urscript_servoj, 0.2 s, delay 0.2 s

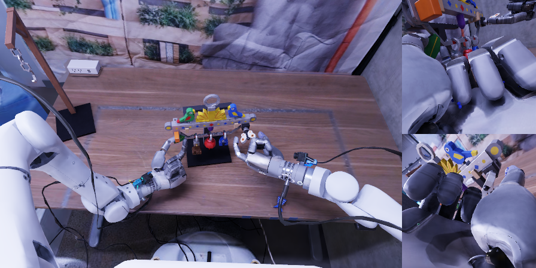R joints -54 -79 -34 -121 -145 -15 -15, 501 -112 220, 96 26 8, 26 -96 6, 66, tips -58 -126 242, -54 -203 241, -19 -135 143, 4 -133 146, 21 -137 140. L joints -34 32 165 -102 171 -10 -68, 506 110 173, 53 -42 74, 11 -83 -55, 21, tips -78 151 215, -80 184 217, -35 141 113, -14 141 110, 7 145 107. Camera 30 10 881, 58 4 -81, 6 -100 0
servoj([-0.9487, -1.3794, -0.5867, -2.1086, -2.5312, -0.2704, -0.2698]) # right
rq_move(79) # right
set_thumb([-0.058, -0.126, 0.242]) # right
set_index([-0.054, -0.203, 0.241]) # right
set_middle([-0.019, -0.135, 0.143]) # right
set_ring([0.004, -0.133, 0.146]) # right
set_little([0.021, -0.137, 0.140]) # right
servoj([-0.5900, 0.5591, 2.8775, -1.7858, 2.9853, -0.1704, -1.1895]) # left
rq_move(198) # left
set_thumb([-0.078, 0.151, 0.215]) # left
set_index([-0.080, 0.184, 0.217]) # left
set_middle([-0.035, 0.141, 0.113]) # left
set_ring([-0.014, 0.141, 0.110]) # left
set_little([0.007, 0.145, 0.107]) # left

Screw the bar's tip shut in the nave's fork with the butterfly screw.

servoj([-0.9432, -1.4599, -0.4948, -2.3444, -2.6721, 0.0923, -0.2037]) # right
rq_move(72) # right
set_thumb([-0.058, -0.127, 0.242]) # right
rq_move(255) # left
set_index([-0.080, 0.185, 0.217]) # left
set_ring([-0.014, 0.141, 0.109]) # left
